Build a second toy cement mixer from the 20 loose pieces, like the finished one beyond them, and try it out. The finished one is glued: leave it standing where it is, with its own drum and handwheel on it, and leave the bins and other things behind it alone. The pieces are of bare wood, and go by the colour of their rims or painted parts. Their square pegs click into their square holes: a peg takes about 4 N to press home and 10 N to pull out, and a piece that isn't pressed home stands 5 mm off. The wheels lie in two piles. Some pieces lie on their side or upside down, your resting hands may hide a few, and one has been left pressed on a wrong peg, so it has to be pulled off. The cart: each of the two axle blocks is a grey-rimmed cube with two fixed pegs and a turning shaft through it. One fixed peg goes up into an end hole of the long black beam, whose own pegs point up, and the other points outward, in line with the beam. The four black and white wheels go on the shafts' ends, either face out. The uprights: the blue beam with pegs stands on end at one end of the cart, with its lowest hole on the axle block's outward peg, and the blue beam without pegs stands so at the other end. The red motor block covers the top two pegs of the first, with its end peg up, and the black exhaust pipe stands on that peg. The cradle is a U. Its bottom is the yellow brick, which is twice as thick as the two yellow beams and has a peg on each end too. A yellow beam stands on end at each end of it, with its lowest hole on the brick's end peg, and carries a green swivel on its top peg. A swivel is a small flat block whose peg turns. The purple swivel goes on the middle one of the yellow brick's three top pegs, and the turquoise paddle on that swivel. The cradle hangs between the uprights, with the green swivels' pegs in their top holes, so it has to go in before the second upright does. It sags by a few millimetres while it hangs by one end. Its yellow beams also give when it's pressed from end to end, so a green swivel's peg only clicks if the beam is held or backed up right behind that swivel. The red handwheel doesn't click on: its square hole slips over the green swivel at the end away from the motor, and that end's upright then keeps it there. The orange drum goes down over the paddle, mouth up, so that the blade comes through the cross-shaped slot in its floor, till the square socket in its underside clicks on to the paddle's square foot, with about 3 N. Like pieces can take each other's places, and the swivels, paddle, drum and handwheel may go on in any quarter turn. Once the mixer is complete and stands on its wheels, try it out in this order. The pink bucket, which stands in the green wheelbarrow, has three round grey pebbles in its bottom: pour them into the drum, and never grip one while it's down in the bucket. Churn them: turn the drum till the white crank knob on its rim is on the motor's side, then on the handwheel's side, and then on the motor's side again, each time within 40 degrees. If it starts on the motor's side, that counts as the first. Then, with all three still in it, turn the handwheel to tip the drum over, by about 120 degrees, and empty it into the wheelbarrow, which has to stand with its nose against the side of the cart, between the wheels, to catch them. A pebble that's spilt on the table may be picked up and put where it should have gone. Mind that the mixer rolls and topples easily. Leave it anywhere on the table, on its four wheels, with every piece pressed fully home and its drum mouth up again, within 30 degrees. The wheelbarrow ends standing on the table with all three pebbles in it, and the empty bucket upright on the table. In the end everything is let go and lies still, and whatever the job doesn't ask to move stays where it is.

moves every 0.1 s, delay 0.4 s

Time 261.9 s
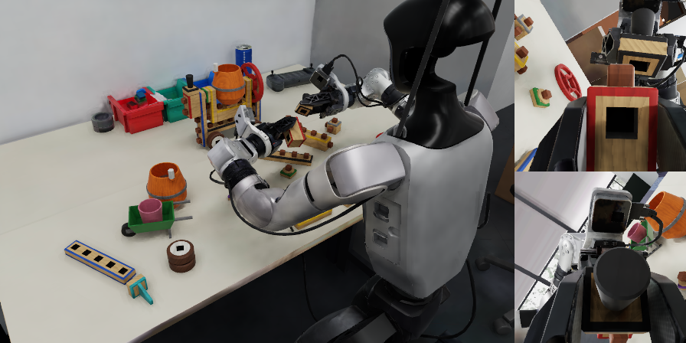C535 R522611475411499454471578555031e593612464 L520618463572494569529412462031e505620394

R500495500 L502501497502503503490
R500492505500502503490
R500493505500502503490 L497499501
R500492505500502503490 L496500501
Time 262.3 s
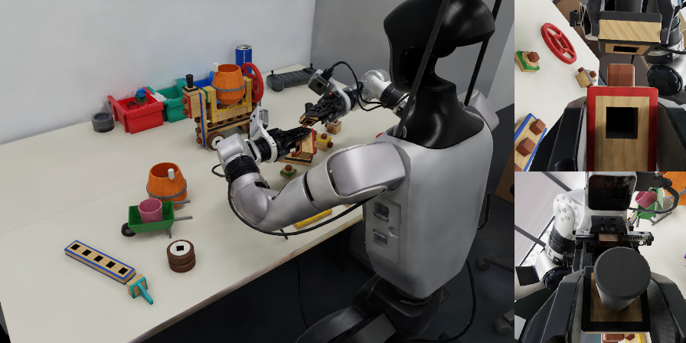C535 R523615467418505444466574557031e594611464 L527621457585501553532418452031e503619393

R500493505500502503490 L496500501
R500493505500502502490 L496500501
R500493506500502502490 L496499501
R501493506499502502490 L496499501
